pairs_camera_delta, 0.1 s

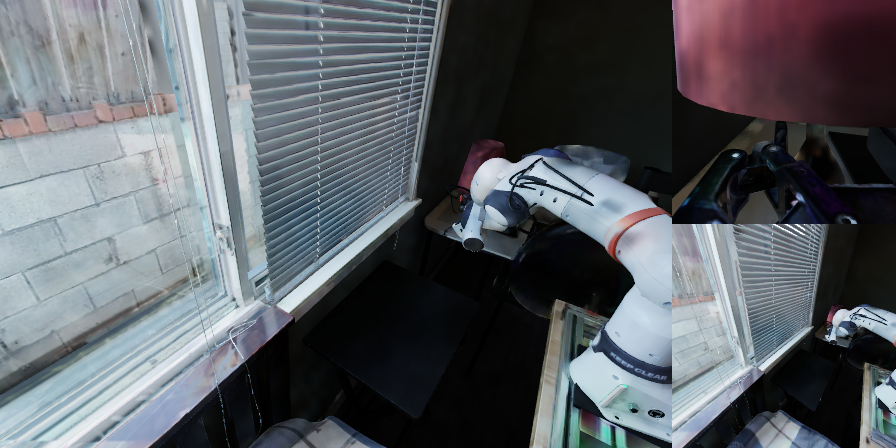R 625 -97 1433, 38 -51 77, 92 24 -30, 59. Camera 781, 4 -85 -52

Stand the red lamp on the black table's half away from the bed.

position x=+2 y=-5 z=+16 rotation rx=-2.0 ry=+0.2 rz=-0.5 grip=+1
